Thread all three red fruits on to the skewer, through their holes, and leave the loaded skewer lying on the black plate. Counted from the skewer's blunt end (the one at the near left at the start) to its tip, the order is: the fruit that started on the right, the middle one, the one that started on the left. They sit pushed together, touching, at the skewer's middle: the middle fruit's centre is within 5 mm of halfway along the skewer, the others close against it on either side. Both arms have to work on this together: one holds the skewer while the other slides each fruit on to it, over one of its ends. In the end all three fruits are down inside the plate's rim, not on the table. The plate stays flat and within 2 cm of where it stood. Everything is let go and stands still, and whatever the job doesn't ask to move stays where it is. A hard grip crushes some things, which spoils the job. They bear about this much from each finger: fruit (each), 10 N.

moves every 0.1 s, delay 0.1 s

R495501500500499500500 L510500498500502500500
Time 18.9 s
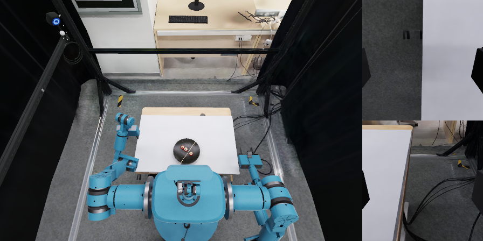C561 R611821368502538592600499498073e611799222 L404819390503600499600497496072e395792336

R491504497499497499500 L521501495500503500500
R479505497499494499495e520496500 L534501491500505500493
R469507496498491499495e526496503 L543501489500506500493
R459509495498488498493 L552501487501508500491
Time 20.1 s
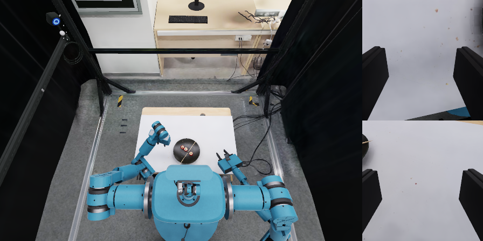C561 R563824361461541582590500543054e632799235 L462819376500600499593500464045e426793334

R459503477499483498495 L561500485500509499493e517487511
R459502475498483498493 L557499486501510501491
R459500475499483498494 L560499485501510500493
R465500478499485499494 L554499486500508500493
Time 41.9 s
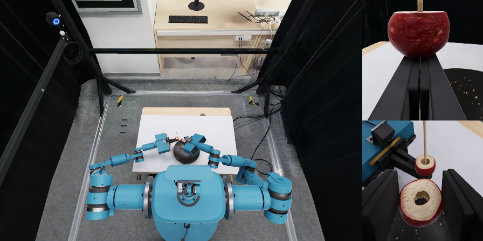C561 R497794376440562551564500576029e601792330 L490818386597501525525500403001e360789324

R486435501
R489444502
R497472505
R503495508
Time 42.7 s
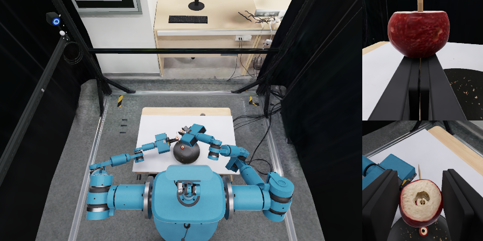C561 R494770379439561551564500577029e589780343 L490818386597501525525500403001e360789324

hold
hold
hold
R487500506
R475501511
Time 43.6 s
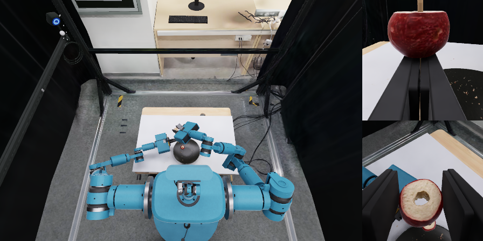C561 R484771384439561551564500577029e584776345 L490818386597501525525500403001e360789324

R505504506e510497505
R502501502e506495505
hold
hold
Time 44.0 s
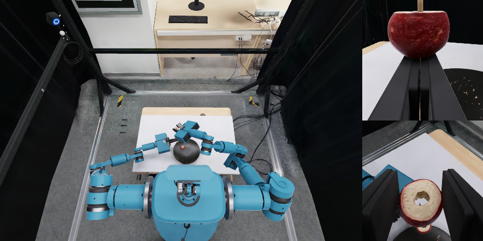C561 R485772386439561551564500577029e586776346 L490818386597501525525500403001e360789324

hold
R500501500
R499502501
R499503501
R500503501
R500503501
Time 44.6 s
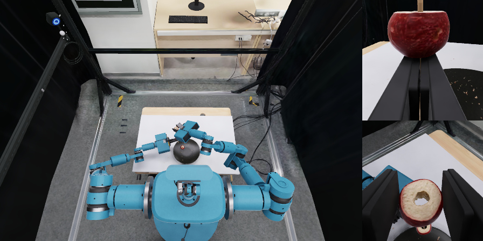C561 R484772387439561551564500577029e586776346 L490818386597501525525500403001e360789324

R500502501
R500502500e503496503
R500502500e504496504
R500504501
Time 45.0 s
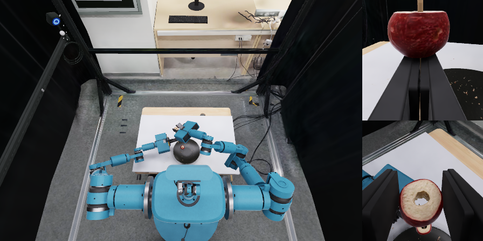C561 R484774387439561551564500577029e587776346 L490818386597501525525500403001e360789324

R499503501
R500502500
R500502500
R500502500
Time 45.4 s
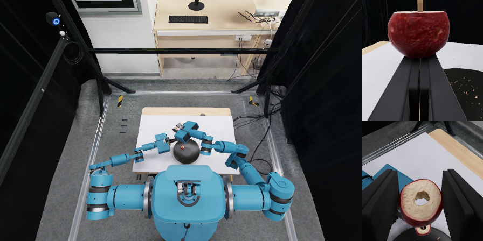C561 R484774387439561551564500577029e588775346 L490818386597501525525500403001e360789324

R501503499
R501503499
R500503500
hold
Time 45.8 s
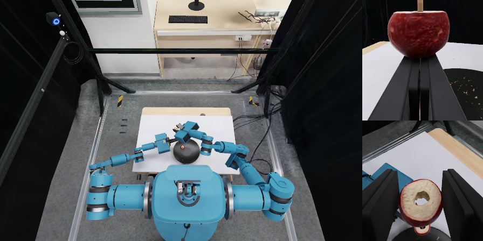C561 R484775387439561551564500577029e589776346 L490818386597501525525500403001e360789324

hold
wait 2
R500509500
R500517500
R501535499
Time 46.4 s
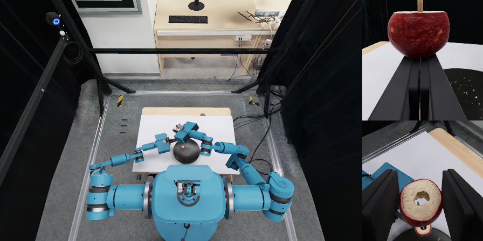C561 R484777387439560551564500577029e590778344 L490818386597501525525500403001e360789324

R501548499
R502555498
R502554498
R502540499
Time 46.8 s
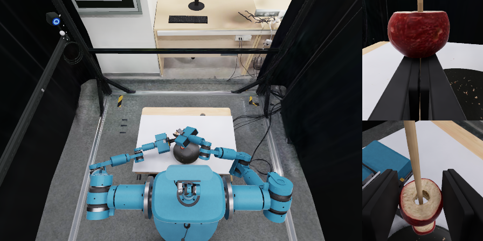C561 R484796387438560551564500577029e594787336 L490818386597501525525500403001e360789324

R502526499
R501512500
R501504500
hold
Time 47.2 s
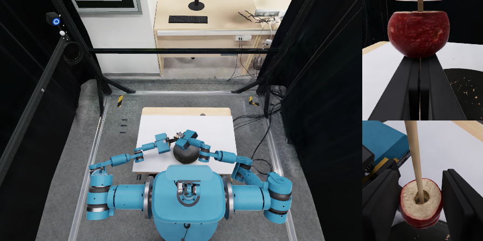C561 R484805387439560551564500577029e597791332 L490818386597501525525500403001e360789324

hold
R500500500500500500512
R500500500500500500512
R500500500500500500506
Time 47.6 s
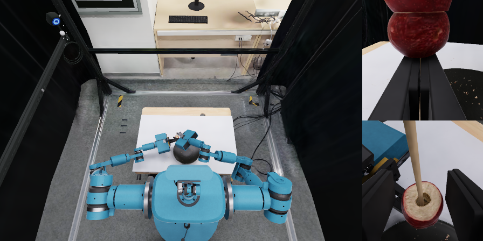C561 R484805387439560551564500577038e597791331 L490818386597501525525500403001e360789324

hold
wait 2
R505500496
R510499491
R521506483
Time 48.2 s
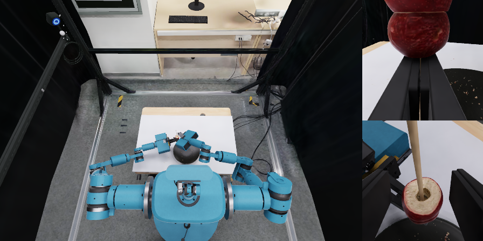C561 R486805386439560551564500577041e599792330 L490818386597501525525500403001e360789324

R529514477
R525535482
R517550490
R512552493
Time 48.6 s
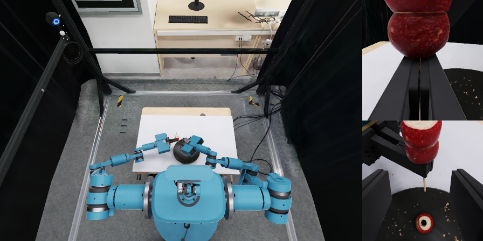C561 R495815379438560551564500577041e608798321 L490818386597501525525500403001e360789324

R509547495
R503531499
R498519503
R497508502
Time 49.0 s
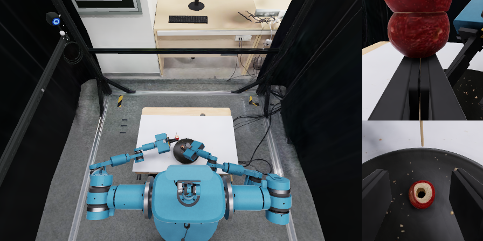C561 R497832377439561551564500577041e613802313 L490818386597501525525500403001e360789324

R499502501
hold
hold
R498505501
R495510502
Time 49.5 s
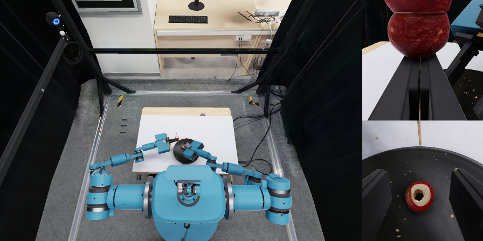C561 R497833378439561551564500577041e612802312 L490818386597501525525500403001e360789324

R494514503
R494516503
R496515502
R498511501
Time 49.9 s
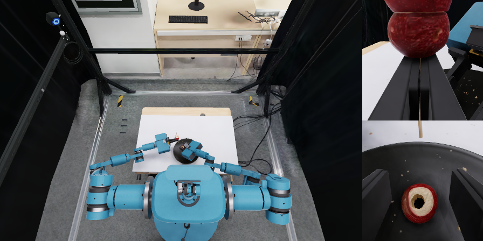C561 R495838380439560551564500577041e610803312 L490818386597501525525500403001e360789324

R499506500500500500484
R500502500500500500484
R500500500500500500493
hold
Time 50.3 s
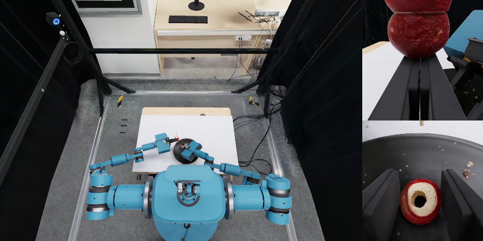C561 R494840380439560551564500577027e609803311 L490818386597501525525500403001e360789324

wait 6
R501492500
R502483499
R501463498
R501447498
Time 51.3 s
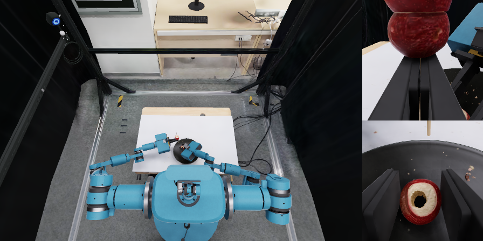C561 R494836378439561550564501577027e609802313 L490818386597501525525500403001e360789324

R498434499
R495428499
R492425499
R492425498e466480530
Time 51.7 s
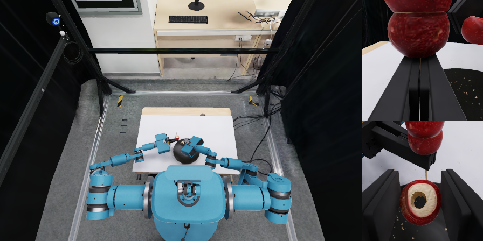C561 R494809378440562550564500577027e605796324 L490818386597501525525500403001e360789324

R493425498e462476530
R492425498
R493434499
R494444499
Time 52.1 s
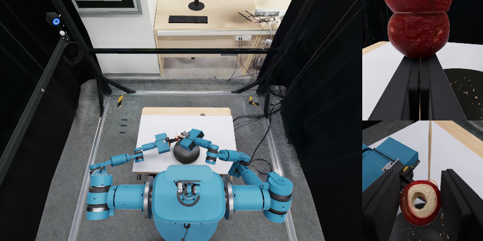C561 R492779377440562551564500577027e592785337 L490818386597501525525500403001e360789324

R500472503
R504495507
R507505508
R506504507
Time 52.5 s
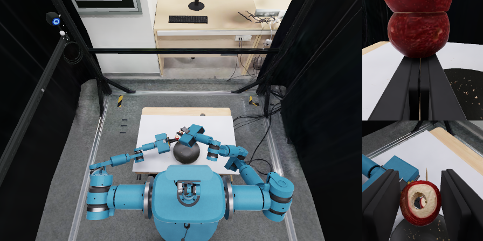C561 R492769378439560551564500577027e587778344 L490818386597501525525500403001e360789324

R503503503
hold
hold
hold
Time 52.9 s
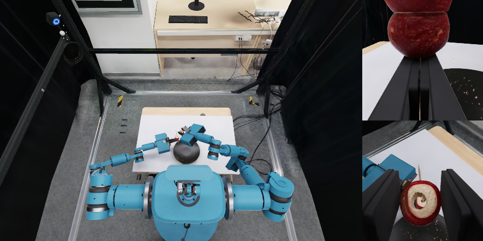C561 R493770379439561551564500577027e589779343 L490818386597501525525500403001e360789324

hold
R488500505
R477500510
R475500510
R477501509
R490503509
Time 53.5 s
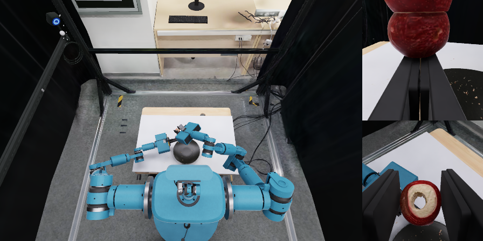C561 R485771383439561551564500577027e585777344 L490818386597501525525500403001e360789324

R504506509e511496506
R505505506e511496505
R503502503
hold
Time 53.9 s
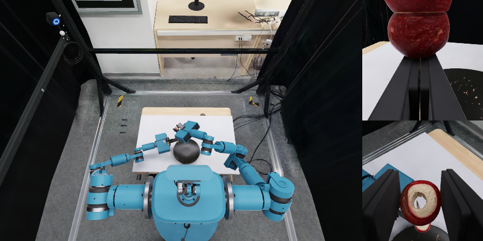C561 R485772386439561551564500577027e586776345 L490818386597501525525500403001e360789324

hold
R499501500
R499502501
R500502501
R500502501
R499503501
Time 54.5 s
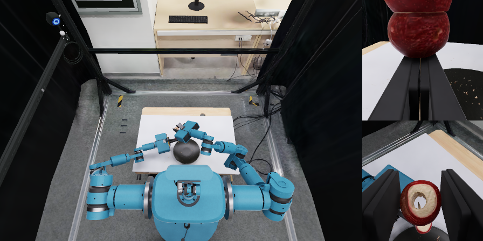C561 R485772386439561551564500577027e587776345 L490818386597501525525500403001e360789324

R499502501
R500502500e504496504
R500503500e504496504
R501503501
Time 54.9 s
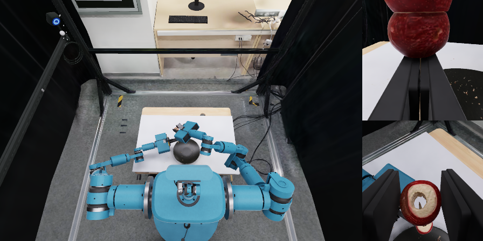C561 R484774386439561550564500577027e587776346 L490818386597501525525500403001e360789324

R500503501
R500502501
R500502500
R500503500
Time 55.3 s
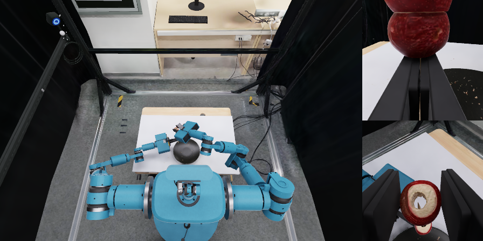C561 R484774387439561551564500577027e588776346 L490818386597501525525500403001e360789324

R500503500
R500503500
R500503500
R500502500
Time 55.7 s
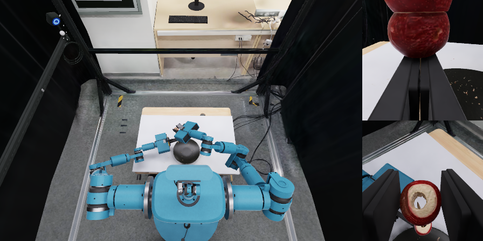C561 R484775387439560551564500577027e588776346 L490818386597501525525500403001e360789324

Re502497503
hold
hold
hold
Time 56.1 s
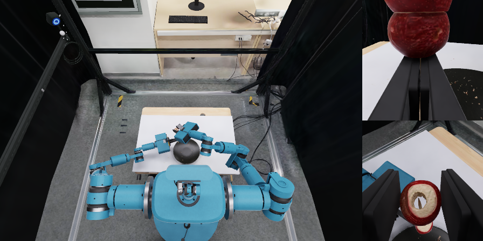C561 R484776387439561550564500577027e589776346 L490818386597501525525500403001e360789324

hold
R500507501
R500514501
R501528500
R501541499
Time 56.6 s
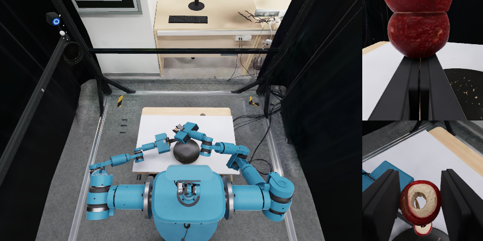C561 R484779387438560551564500577027e591778344 L490818386597501525525500403001e360789324

R502547499
R502547500
R502534499
R502522499
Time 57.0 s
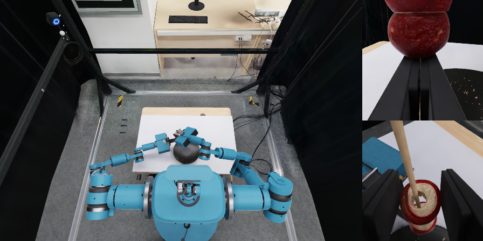C561 R484797387439560551564500577027e595787336 L490818386597501525525500403001e360789324

R500511499
R500504500
hold
hold
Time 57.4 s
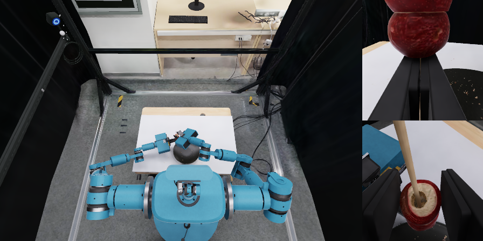C561 R484801387439560551564500577027e596789334 L490818386597501525525500403001e360789324

hold
R500500500500500500514
R500500500500500500514
R500500500500500500506
hold
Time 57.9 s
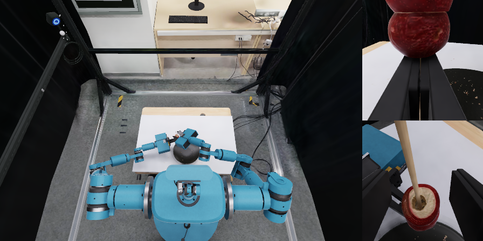C561 R484801387439560551564500577041e596789334 L490818386597501525525500403001e360789324

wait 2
R506500496
R511500491
R523501481
R533502473 Le504509490
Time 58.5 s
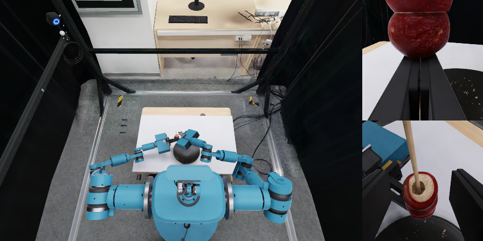C561 R488801384439560551564500577041e600791332 L490818386597501525525500403001e359790324

R540509468501501502500 L502501498499499504500e501508488
R544514464503501504500e545529447 L504502495498498508500
R545522462503500504500e551528435 L507501490494497516500
R544525463503500505500 L510503485493493522500
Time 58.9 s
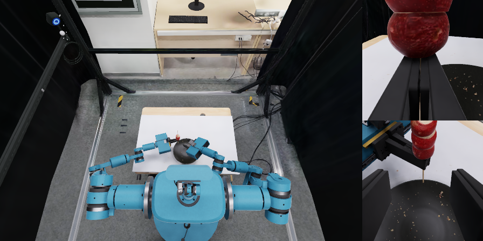C561 R504804370437556553564499577041e615799317 L491819385595512527528501404001e359790322

R527517478 L506497491496498514500
R526521478501500501500 L507499489493497515500
R534525472503500504500 L511505483488493524500
R539534468502501503500 L515501480488489524500e569547478
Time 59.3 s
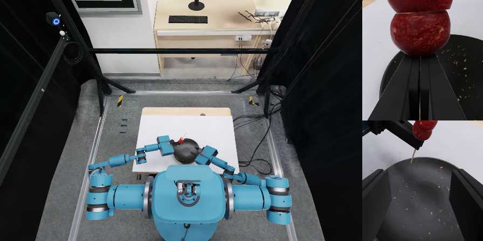C561 R517811359433549556564500577041e632803294 L494823379584544531534501406001e362791324

R535532472502501502500 L514503482488485522500e588548477
R524523480501500502500 L512506482486482520500e591534486
R516515487 L511505486488482518500
R507506494 L507507491489483516500
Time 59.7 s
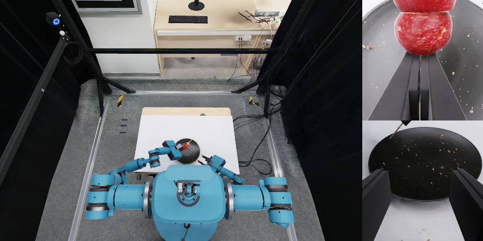C561 R529822349431545557564500577041e647800271 L498827368556576532550499414001e393804319

R502502499 L505506494489484515500e572504491
L503507496489484513500e566501486
Re498501495 L502508496489484510500
Re498501495 L498509499489484510500
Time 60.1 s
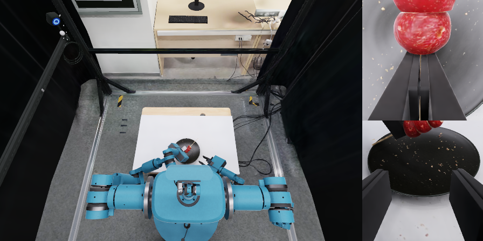C561 R530823348432545558564500577041e648799269 L500831363531591526565500424001e421805317

L498508500490485510500e539492496
L498508501491487508500e533492497
L498509500491489507500
L496509502492491507500
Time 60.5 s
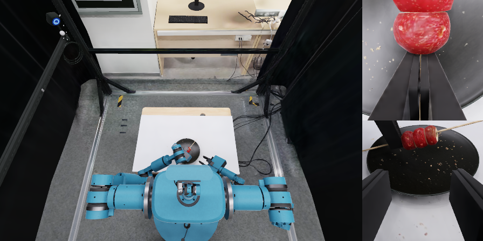C561 R530823348432545558564500576041e648799268 L500836360514598515575500434001e435801317

L497508503493492506500
L497507503494493505500
L497507503495493505500
L497507504495494504500e502492512
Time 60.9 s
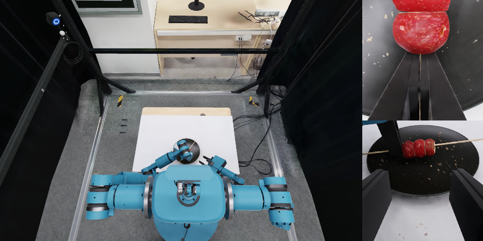C561 R530823349432545558564500576041e647799268 L499839360504600505578500438001e441798319

L497506504496495504500e499492514
L495503506499495503500
L497501504500495501500
L498501503501495500514
